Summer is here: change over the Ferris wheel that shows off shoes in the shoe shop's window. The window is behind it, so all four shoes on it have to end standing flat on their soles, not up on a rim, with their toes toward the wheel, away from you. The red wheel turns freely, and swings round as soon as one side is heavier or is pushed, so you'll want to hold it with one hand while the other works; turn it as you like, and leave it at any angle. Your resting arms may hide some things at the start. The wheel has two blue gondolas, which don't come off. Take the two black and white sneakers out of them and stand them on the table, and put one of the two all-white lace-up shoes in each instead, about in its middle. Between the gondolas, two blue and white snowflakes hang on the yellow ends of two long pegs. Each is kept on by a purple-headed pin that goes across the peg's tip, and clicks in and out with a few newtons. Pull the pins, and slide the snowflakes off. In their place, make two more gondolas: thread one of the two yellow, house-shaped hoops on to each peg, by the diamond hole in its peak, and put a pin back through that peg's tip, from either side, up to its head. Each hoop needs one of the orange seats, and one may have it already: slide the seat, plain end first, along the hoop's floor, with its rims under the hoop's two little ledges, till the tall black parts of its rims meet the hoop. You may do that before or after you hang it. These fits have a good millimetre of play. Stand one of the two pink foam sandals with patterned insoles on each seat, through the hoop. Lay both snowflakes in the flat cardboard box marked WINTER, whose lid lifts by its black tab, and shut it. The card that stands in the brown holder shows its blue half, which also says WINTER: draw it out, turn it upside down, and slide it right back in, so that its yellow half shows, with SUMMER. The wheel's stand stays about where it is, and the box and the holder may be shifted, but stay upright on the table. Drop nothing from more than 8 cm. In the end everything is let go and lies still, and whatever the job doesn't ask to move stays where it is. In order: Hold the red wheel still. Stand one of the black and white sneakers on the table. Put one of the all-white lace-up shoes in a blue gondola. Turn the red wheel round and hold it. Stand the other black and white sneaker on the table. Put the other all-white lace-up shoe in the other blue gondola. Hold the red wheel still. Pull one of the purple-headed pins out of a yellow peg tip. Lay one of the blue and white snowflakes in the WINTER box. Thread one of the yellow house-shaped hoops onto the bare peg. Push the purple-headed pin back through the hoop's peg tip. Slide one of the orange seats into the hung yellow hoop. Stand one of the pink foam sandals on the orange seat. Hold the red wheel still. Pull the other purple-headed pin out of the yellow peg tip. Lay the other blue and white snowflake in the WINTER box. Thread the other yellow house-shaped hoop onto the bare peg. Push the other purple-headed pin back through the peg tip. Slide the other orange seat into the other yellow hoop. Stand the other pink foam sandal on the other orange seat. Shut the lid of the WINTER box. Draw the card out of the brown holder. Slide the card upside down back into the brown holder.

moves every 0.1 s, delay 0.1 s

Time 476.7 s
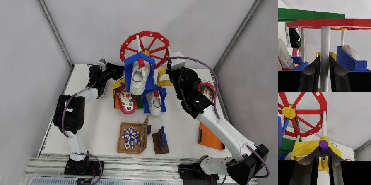C556 R544634383490503599592463510014 L485671412573498568494400503014

hold
R501502500
R501504500
R502507500
R503508500
R504508500
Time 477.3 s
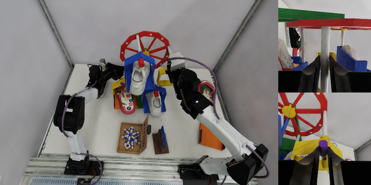C556 R544636383491503600592463510014 L485671412573498568494400503014

R504508501
R503508501
R503509501499499500490
R504511502498500499490
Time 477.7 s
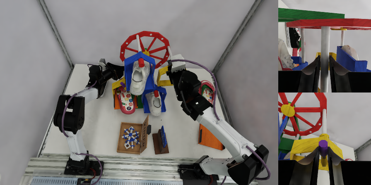C556 R545637383490502599593464510014 L485671412573498568494400503014

R504512502497500499490
R505514503496501498490
R505517503496501498490
R506518503495502498490
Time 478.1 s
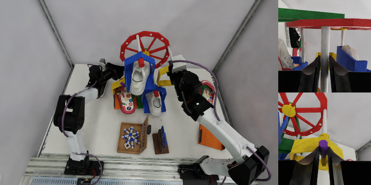C556 R545637383489501599593465511014 L485671412573498568494400503014

R506521503495502498490
R507524503494502497490
R508525503493502496490
R508526504493503496490
